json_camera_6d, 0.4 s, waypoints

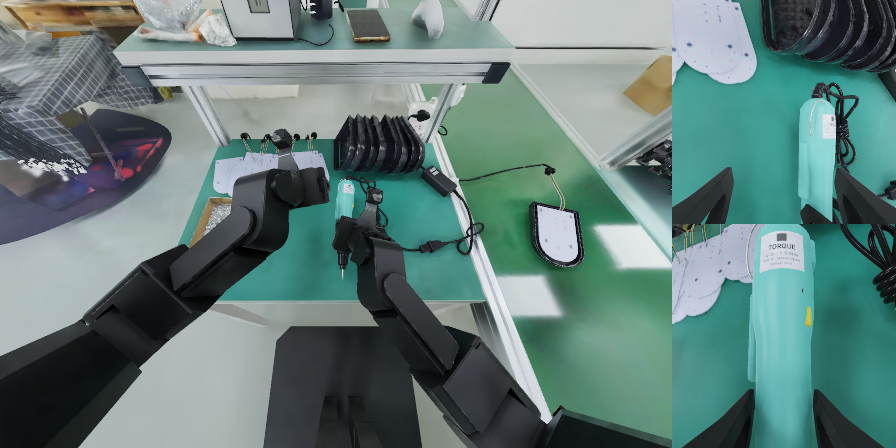R 23 4 520, -30 -30 91, 91 20 36, 38. L -50 -78 473, 34 -18 92, 93 -11 -36, 66. Base. Camera 537, 0 -50 -87
{"right": {"position": [0.023, 0.004, 0.520], "rotation": [0.287, -0.934, -0.215, 0.911, 0.197, 0.362], "gripper": 0.038}, "left": {"position": [-0.050, -0.078, 0.473], "rotation": [-0.169, -0.977, -0.128, 0.926, -0.113, -0.361], "gripper": 0.066}, "base": [0.000, 0.000, 0.000]}

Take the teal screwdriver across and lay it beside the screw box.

{"right": {"position": [0.014, -0.001, 0.515], "rotation": [0.286, -0.928, -0.237, 0.897, 0.173, 0.406], "gripper": 0.020}, "left": {"position": [-0.035, -0.077, 0.475], "rotation": [-0.183, -0.977, -0.108, 0.915, -0.129, -0.381], "gripper": 0.068}, "base": [0.000, 0.000, 0.000]}
